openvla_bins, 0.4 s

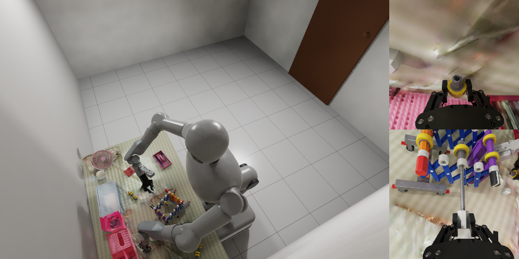R -313 436 1521, 45 88 14, -59 41 -69, 18. L -327 795 1410, -15 76 63, 80 47 -37, 29. Camera 1615, 0 -61 -79

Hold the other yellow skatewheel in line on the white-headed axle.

128 128 128 128 128 128 42 137 105 100 129 136 141 0
